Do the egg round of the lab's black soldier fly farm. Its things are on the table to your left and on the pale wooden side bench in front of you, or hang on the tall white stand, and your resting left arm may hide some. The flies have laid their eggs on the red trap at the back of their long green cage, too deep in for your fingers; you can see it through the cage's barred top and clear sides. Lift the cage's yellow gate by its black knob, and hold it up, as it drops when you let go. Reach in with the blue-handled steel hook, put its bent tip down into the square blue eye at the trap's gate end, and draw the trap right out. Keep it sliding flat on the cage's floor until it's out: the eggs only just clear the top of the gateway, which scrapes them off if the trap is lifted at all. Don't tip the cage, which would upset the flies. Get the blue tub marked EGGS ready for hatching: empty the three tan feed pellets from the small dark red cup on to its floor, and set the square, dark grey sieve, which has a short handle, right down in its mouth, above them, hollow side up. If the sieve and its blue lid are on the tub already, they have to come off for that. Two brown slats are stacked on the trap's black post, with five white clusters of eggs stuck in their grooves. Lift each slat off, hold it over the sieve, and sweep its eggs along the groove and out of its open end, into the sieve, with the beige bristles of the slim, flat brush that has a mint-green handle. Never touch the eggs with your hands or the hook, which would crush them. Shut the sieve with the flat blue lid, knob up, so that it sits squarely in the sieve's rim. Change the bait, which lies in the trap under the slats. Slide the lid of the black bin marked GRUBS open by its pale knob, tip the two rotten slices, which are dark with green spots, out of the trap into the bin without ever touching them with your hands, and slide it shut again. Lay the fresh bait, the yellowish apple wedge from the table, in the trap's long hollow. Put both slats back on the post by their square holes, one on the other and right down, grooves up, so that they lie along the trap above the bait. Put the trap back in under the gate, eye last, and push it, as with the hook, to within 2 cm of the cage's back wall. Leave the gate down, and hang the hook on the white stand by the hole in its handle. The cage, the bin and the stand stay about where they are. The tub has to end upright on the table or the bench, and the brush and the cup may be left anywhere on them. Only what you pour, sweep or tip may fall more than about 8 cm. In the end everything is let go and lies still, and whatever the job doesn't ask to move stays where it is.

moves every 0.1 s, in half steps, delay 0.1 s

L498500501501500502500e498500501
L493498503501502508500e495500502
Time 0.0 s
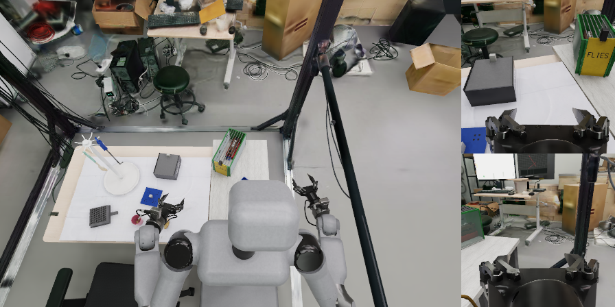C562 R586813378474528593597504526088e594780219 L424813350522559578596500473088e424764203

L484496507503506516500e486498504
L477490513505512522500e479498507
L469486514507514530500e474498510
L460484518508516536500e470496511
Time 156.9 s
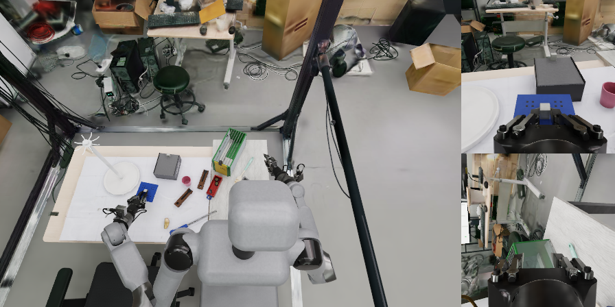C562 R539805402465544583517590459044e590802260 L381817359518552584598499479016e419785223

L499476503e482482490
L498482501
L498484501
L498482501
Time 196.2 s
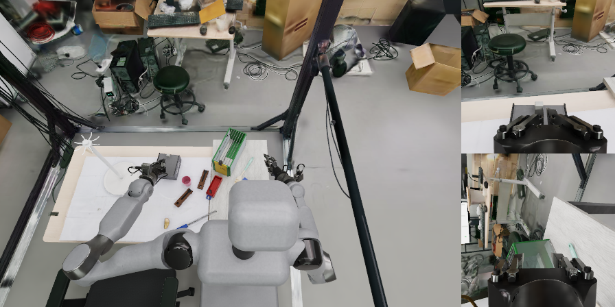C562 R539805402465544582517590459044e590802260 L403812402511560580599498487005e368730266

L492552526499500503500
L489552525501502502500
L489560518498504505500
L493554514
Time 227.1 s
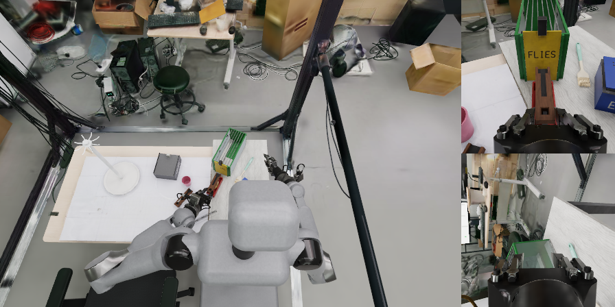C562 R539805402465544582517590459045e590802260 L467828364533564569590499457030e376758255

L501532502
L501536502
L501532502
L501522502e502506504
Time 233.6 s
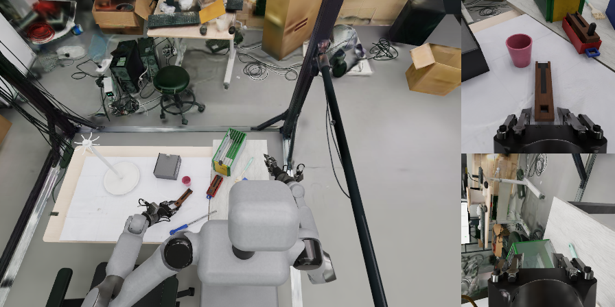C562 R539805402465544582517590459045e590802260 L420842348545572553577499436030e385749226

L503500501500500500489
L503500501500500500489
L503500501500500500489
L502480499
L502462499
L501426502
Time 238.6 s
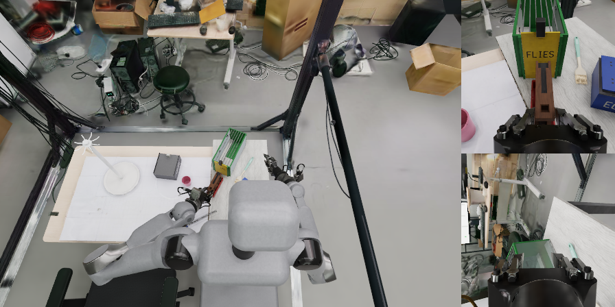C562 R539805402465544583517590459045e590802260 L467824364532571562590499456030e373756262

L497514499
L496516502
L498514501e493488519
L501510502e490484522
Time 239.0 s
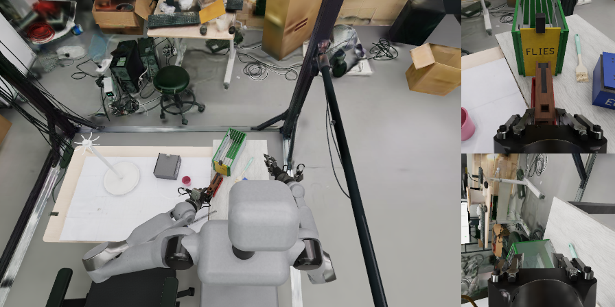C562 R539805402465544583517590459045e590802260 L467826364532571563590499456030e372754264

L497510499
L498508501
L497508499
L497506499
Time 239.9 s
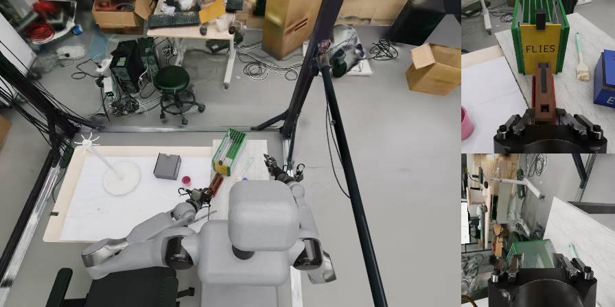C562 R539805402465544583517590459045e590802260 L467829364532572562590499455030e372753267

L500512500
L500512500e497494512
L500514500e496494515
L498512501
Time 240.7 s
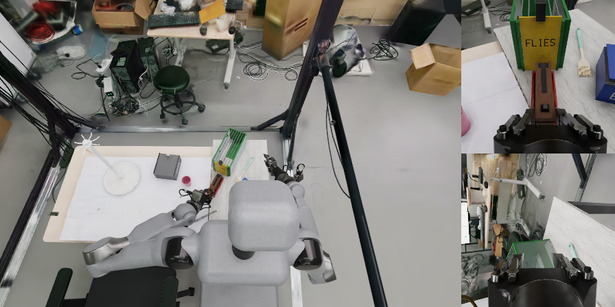C562 R539805402465544583517590459045e590802260 L467832364532571562589499455035e372753268

L498502501500498500524
L497502499500498500508
hold
hold
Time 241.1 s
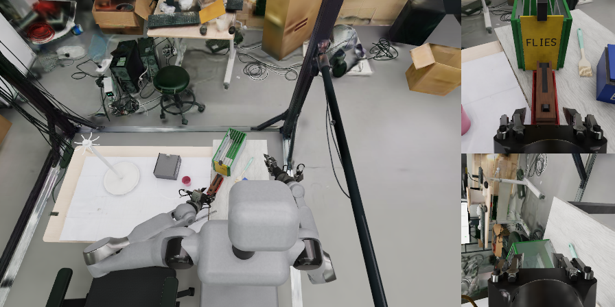C562 R539805402465544583517590459045e590802260 L467832364532571562590498456059e372754268

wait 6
R503498501e500500500
R507492510505502498500e498500501
R514482520513504494500e496502502
R516474530518504492500e495502504
R518466536523504487500e494504507
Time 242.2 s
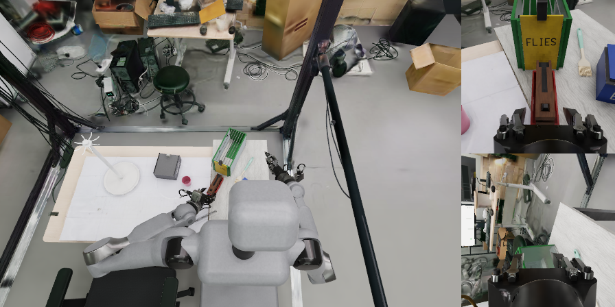C562 R541802406469539587520592466045e589802260 L467832364532571562590498456060e372753268

R521456541528504485500e494504507
R519448542532502483500e493504508
R515442539535502480500e493504510
R509436535538500476500e492504510
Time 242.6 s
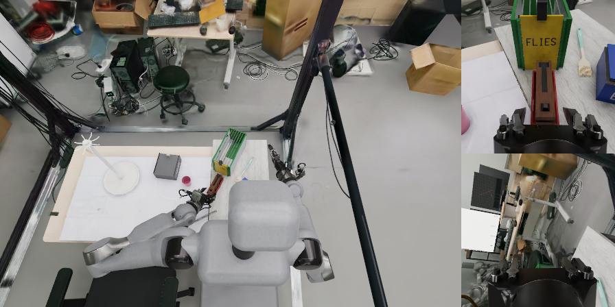C562 R546790414475521594532594488045e588803261 L467832364532571562590498456060e372753268

R496432530539496476500e490506511
R484432523540494473500e490506511
R471434513541490468500e491506513
R456440505540486467500e491506513
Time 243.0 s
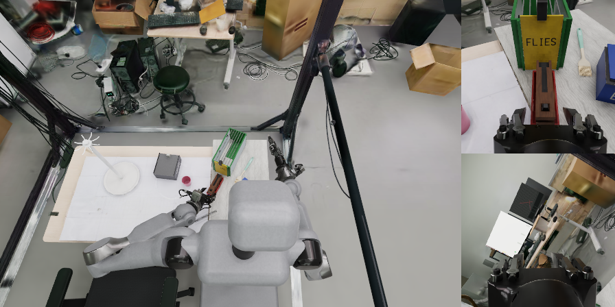C562 R543775419472497596550584518045e586804264 L467832364532571562590498456060e372753268

R444450497539482465500e489506514
R428466486536478464500e488506512
R420482479534476463500e488506512
R412500472531474462500e489504514
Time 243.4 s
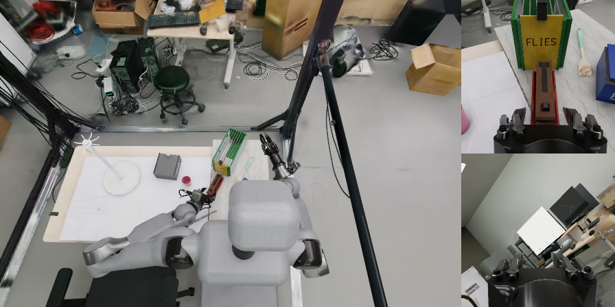C562 R529767416454480587565559548045e584805266 L467832364532571562590498456060e372753268

R407518465526472460500e489504514
R408534461521470460500e489504514
R412546456518468461500e489504514
R418560456512468464500e491504513
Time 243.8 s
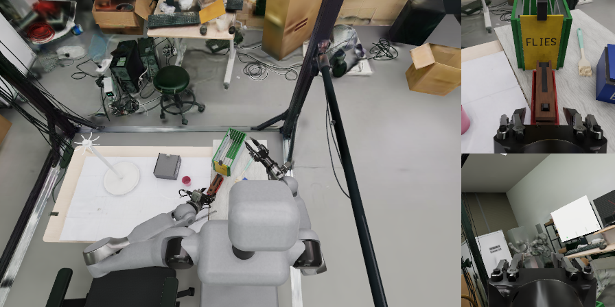C562 R510773407431483571565529570045e582806268 L467832364532571562590498456060e372753268

R427570454508470464500e491504513
R437576454507472466500e492504510
R449576455506474469500e492502510
R460576459502476471500e492502510
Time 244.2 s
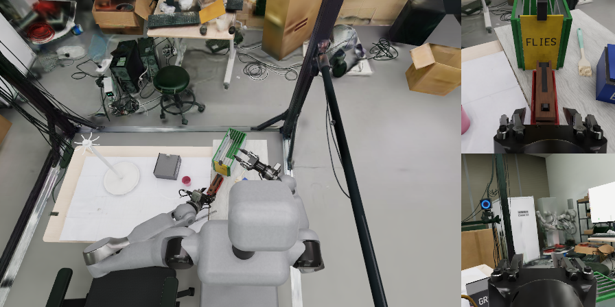C562 R497788397416500554553509584045e580807271 L467832364532571562590498456060e372753268

R467568462499478474500e492502510
R477558469497482479500e493502510
R484548474497486484500e496502506
R489536481499490487500e497500503
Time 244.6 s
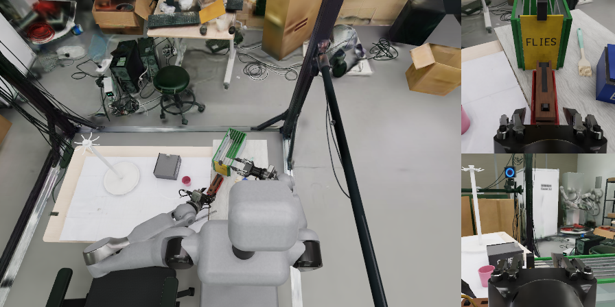C562 R492800390410514542542502591045e579807272 L467832364532571562590498456060e372753268

R493522490499494494500e498500501
R497508497e498500501
hold
hold
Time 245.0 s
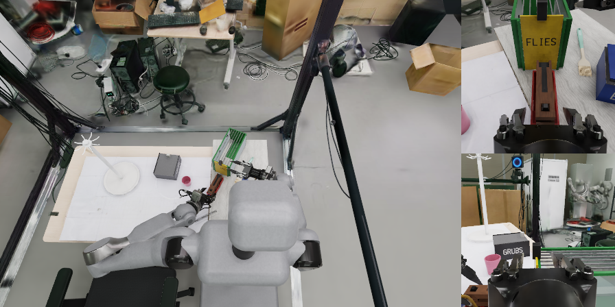C562 R491803389410517539540501592045e578807273 L467832364532571562590498456060e372753268

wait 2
R493502503500500500496 L500510500504500498506
R485504507 L499518498507502497506
R473508512 L497538493513502494505
R465512516e511496524 L494548492518500492500
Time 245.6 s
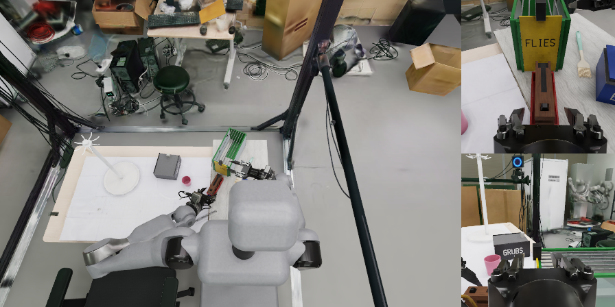C562 R488804390410517539540501592042e578807274 L467834365534565567589499455065e372754267

R476508511e524494520 L494544487507500497500
R482510508 L495532489502500499500
R479508512 L500514500507500497500
R474508512 L500520496505500498500
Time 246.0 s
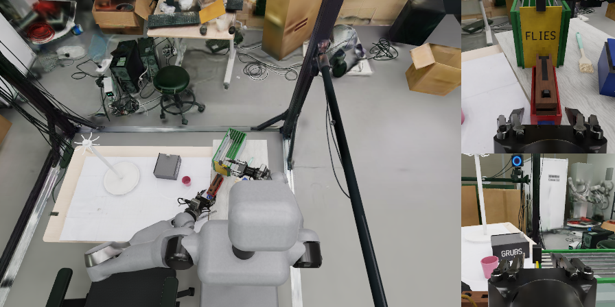C562 R483805392410517539540501592042e580807278 L466840363536560572589499455065e373755264

R486504508e517494514 L500516496
R490504507e524492513 L499506498500500500470
R492506506 L500500500502500499470
R486504504 L500500500500500500479
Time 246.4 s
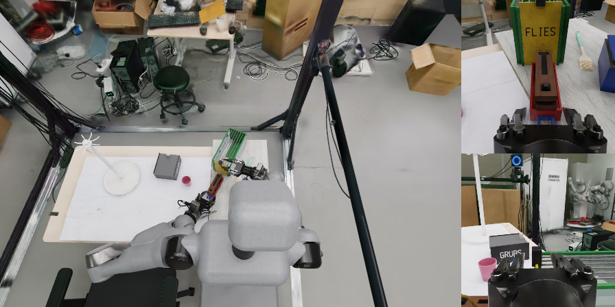C562 R480806394410517539540501592042e580806281 L466841363536559572590499455048e373756263

R487502506 L500502500500500500489
R489504505e516494510 L500502500500500500489
R492504506e521492512 L500502500500500500489
R494506505
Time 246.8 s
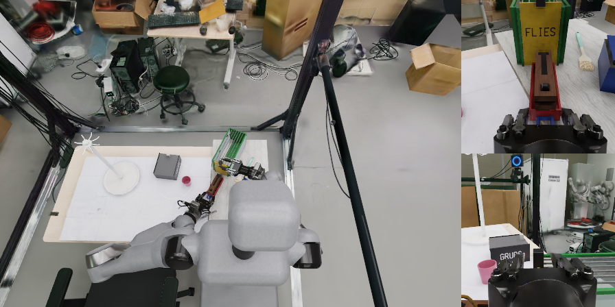C562 R478807395410517539540501592042e581806283 L466841363536559572589499455048e373756263

R495502502500502500466
R499500503500502500466
R499500498500500500477
R500500500500500500492
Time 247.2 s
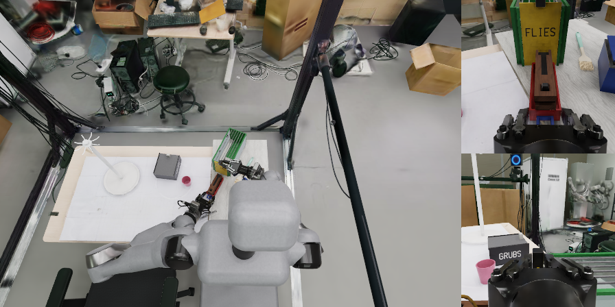C562 R477807395410517540541501591017e581806283 L466841363536559572590499455048e373756263

R500500500500500500492
R500500500500500500492
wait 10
R500488500 L502496504500498500490
R500476500 L503492507500496500490
R500454500 L504488509500494500490
R500442500 L505486511
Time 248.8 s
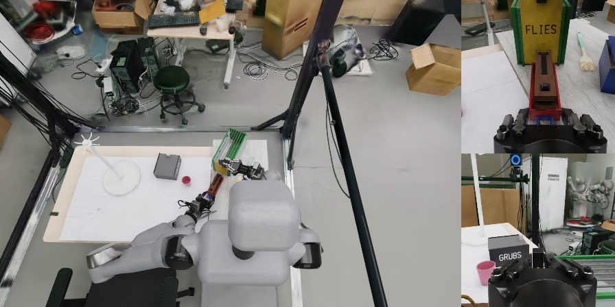C562 R477803395410518540541501591017e582805284 L466841363535560573590499457048e374757263

R500452500e520492515 L504486509
R500460500e523490516 L503486507
R500468500 L503488507
R500468500 L502488505
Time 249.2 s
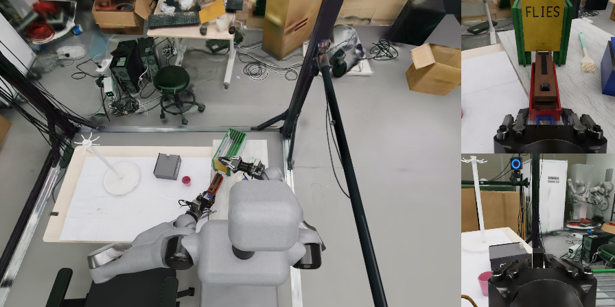C562 R477795395410517540541501591017e584804287 L467841364534560573591499458048e374758263

R500472500 L502490505
R500476500 L504490505
R500484500e515492509 L502492504
R500486500e518492510 L502494504
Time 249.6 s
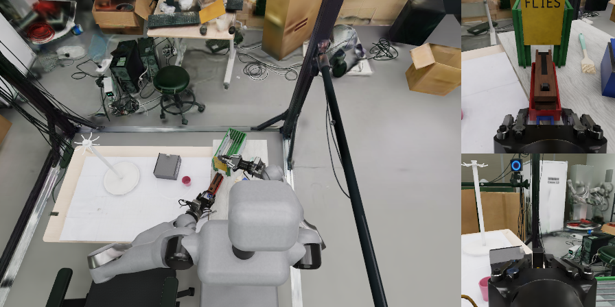C562 R477792395410517540541501591017e585804288 L467840364534559573591499458048e374758263

R500486500 L501496502
R500482500
R500482500
R500486500
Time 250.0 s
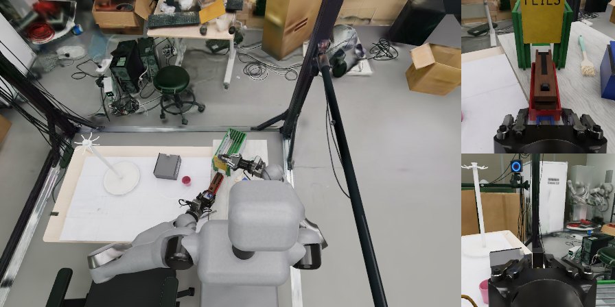C562 R477789395410517540541501591017e587803290 L467840364534559573591499458048e374758263

R500490500
R500494500e511494504
R500496500e511494504
hold
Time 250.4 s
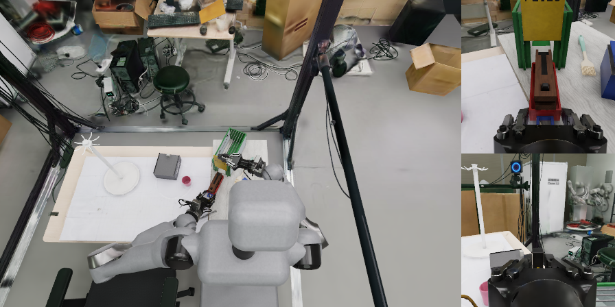C562 R477788395410517540541501591017e587803290 L467840365534559573591499458048e374758263

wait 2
L502500504
L503500507
L507502515500498500490
L507502521
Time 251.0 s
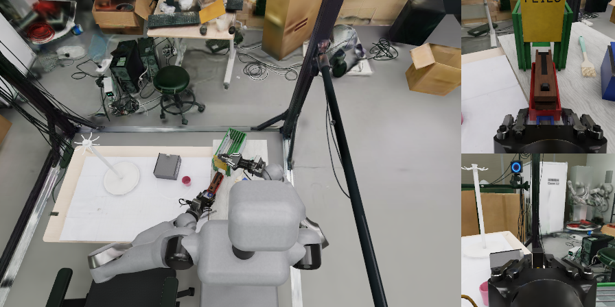C562 R477788395410517540541501591017e588802291 L468839366534559573591500458048e375759264

L508502523
L508502518
L508502512
L506504508
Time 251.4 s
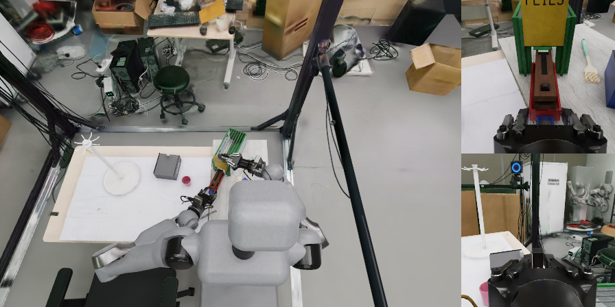C562 R477788395410517540540501591017e588802291 L469839370533559574591500459048e376763264

L506506508
L507504510
L505504506
L504504505
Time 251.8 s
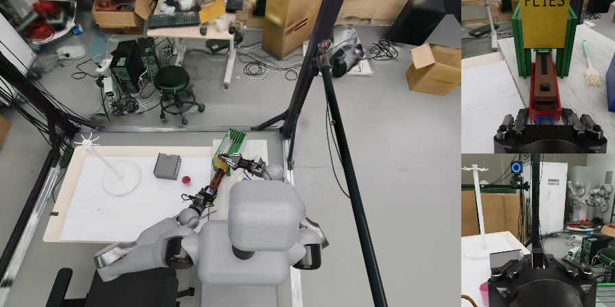C562 R477788395410517540540501591017e588802291 L470839372533559574591500459048e377765265

L504504505
L503504503
L503504501
L502504499
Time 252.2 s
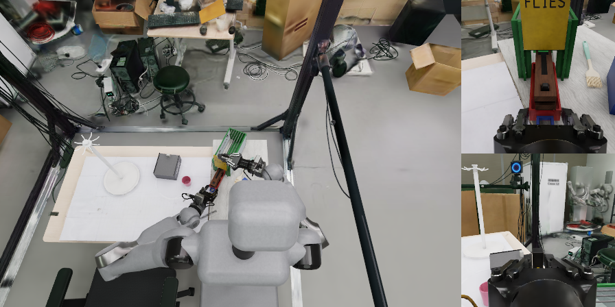C562 R477788395410517540540501591017e588802291 L470839373533559574591500459048e378766265

L502504499
L502504499
L502504499
L501504497
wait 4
L503500507
L507500516
L515500533
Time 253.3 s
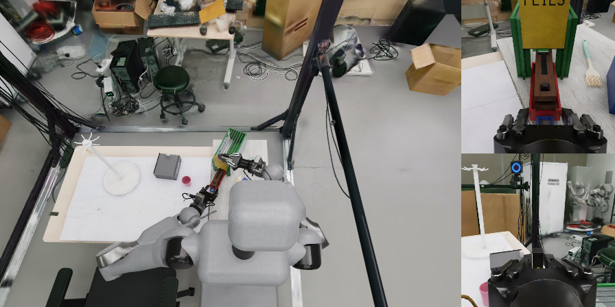C562 R477788395410517540540501591017e588802291 L471840373534559573591499459048e378767266

L518500545
L520498550
L520498550
L520500550
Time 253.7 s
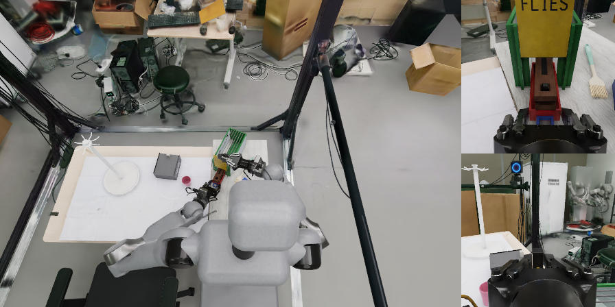C562 R477788395410517540540501591017e588802291 L475840382534559573591499459048e383775270

L520500550
L516500541
L513500534
L508502523
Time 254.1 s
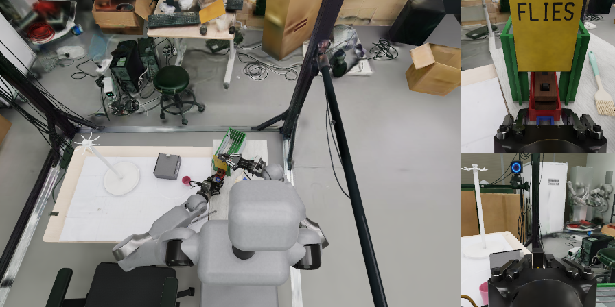C562 R477788395410517540540501591017e588802291 L478840390534559573591499459048e387781275

L505502515
L503502507502500499514
L501502502502500499513
L497502499500500500510e494494507
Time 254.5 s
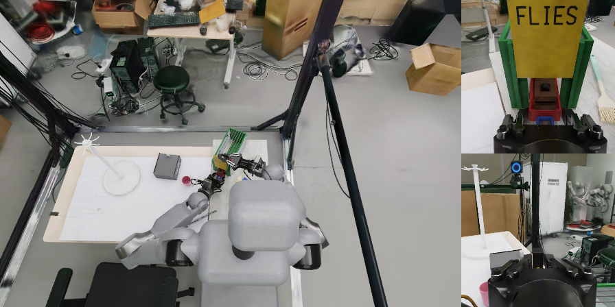C562 R477788395410517540540501591017e588802291 L479840392534558574591499459057e389782276

L497504499e494494507
L496502500
L496502500
hold
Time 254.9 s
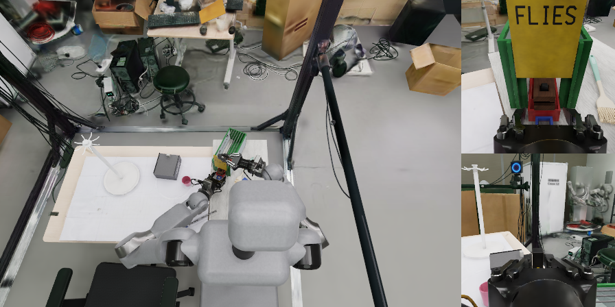C562 R477788395410517540540501591017e588802291 L480841392534558574591499459059e387781276

L493488490
L488474479
L484450459
L480432446
L485440452
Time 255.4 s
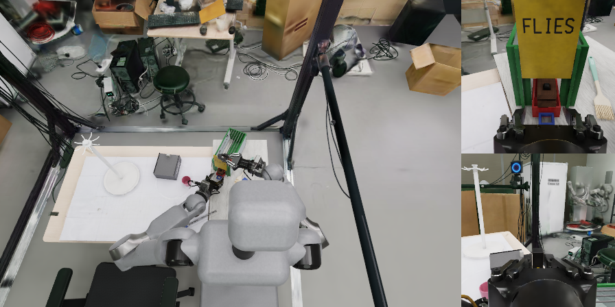C562 R477788395410517540540501591017e588802291 L475833385533559574591499459059e383775273

L493454466
L498478481e483472501
L501490493e490484507
hold
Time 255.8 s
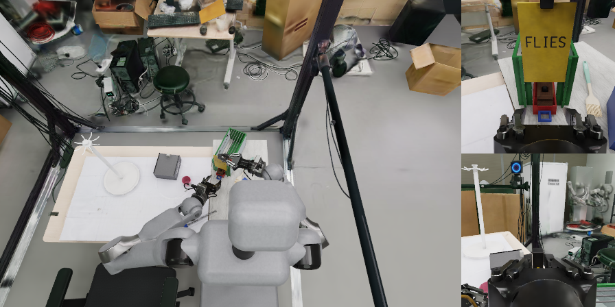C562 R477788395410517540540501591017e588802291 L474827381534558574591499459059e379768271

L502498499
L502498499
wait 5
L503498501e502502499
L506494504503502497500e504504494
L510488507503504492500e506506484
L510484508506504489500e508510474
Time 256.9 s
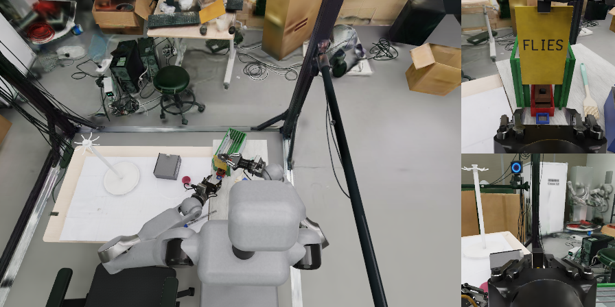C562 R477788395410517540540501591017e588802291 L476825381537556574590497457059e379768270

L507478510508504488500e511512466
L504478509509506485500e512512459
L498472510510508484500e514512450
L487474506511508486500e517510442
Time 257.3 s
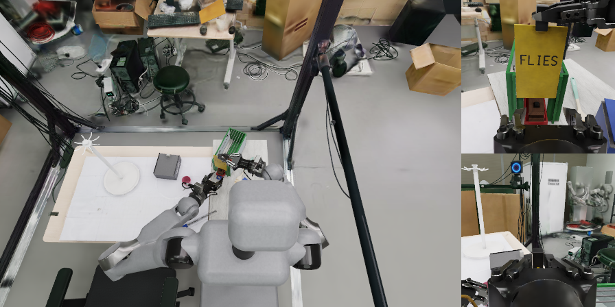C562 R477788395410517540540501591017e588802291 L478819383547547575587491451059e381770262

L478474499513508490500e519506436
L467478491512510492500e520502432
L456484480511512495500e522496427
L443492471512512501500e524490421
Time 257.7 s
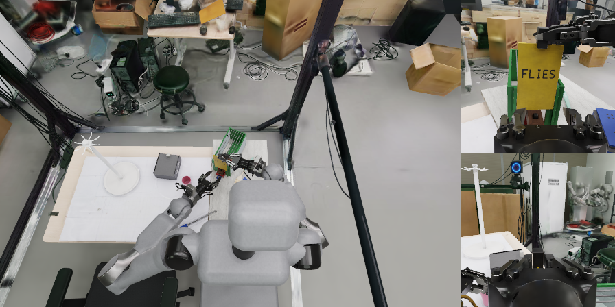C562 R477788395410517540540501591017e588802291 L474813381557536574581490442059e385770250

L433504458510514507500e525484419
L426514443505516511500e526476418
L416524431502516514500e526470418
L411532415499516518500e527462420
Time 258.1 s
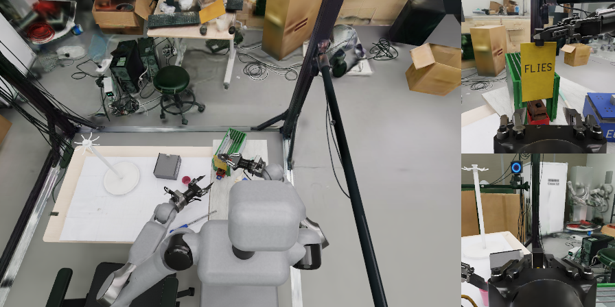C562 R477788395410517540540501591017e588802291 L464813371564535569574498432059e389767236

L404542401495518522500e528456421
L401546389489518525500e529450428
L396546382486518528500e527446433
L397544375482518528500e526446440
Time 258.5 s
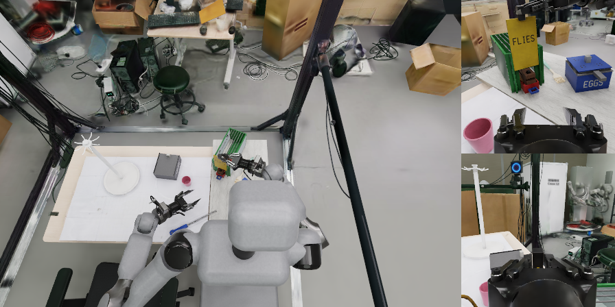C562 R477788395410517540540501591017e588802291 L445821347568549555560506420059e394757220

L401538374479516527500e524446447
L405532376478514525500e523446454
L411524382479514522500e522450461
L422516395480512520500e518456468
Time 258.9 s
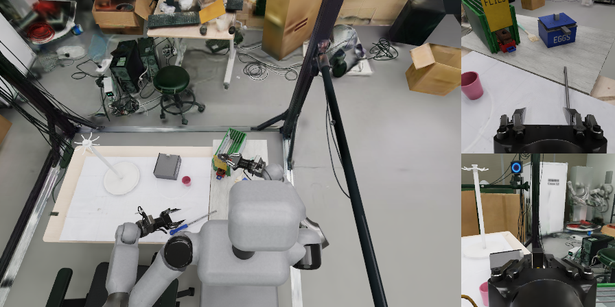C562 R477788395410517540540501591017e588802291 L427827322564567538548504412059e399748211

L434510412483508516500e515464476
L451506435486504513500e511472482
L468504459491502509500e508484490
L485502482e505494496
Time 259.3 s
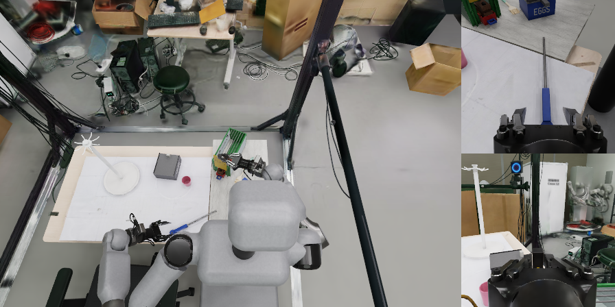C562 R477788395410517540540501591017e588802291 L418828309559576528543500410059e401742208

L494502492
L498502495
L498502495
L496502495
L496502495
L497502497
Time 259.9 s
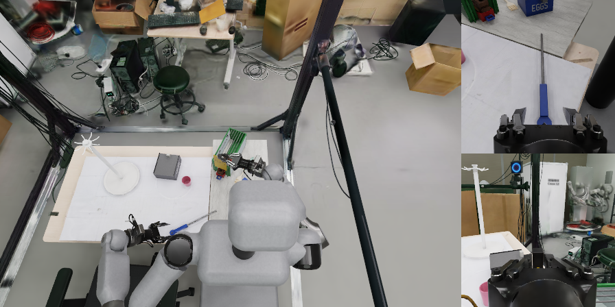C562 R477788395410517540540501591017e588802291 L417828309559576528543499410059e401742207

hold
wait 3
L505508502500500500486
L511516504500500500486
L519530509499500498490
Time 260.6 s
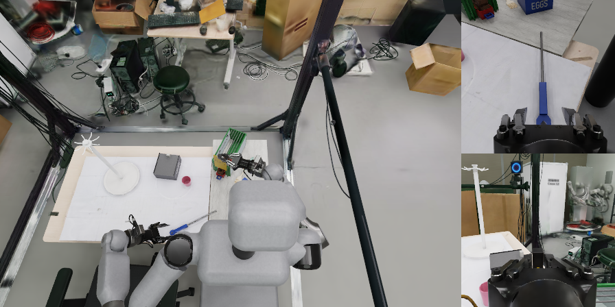C562 R477788395410517540540501591017e588802291 L418830308558576528544499410048e401742208

L525540513e479500516
L526542514e480502518
L528542509
L523534512
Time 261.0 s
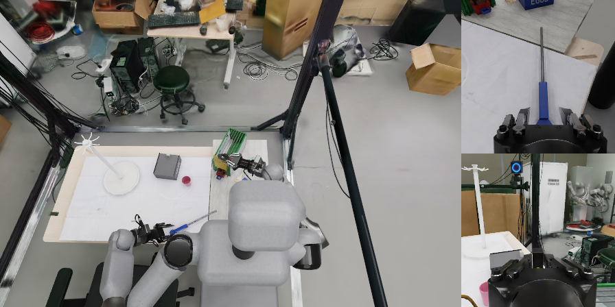C562 R477788395410517540540501591017e588802291 L422838311559576527544499410046e398743210

L520526511
L512518508
L510512507
L502506505500500500461
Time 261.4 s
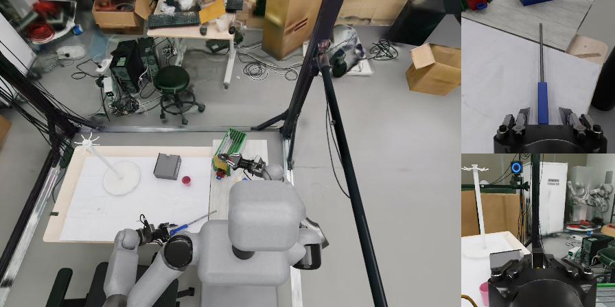C562 R477788395410517540540501591017e588802291 L425842312559576527544498410046e398746211

L502502504503500501461
L499500503503500501472
L503498501500500500491
L503498501500500500492
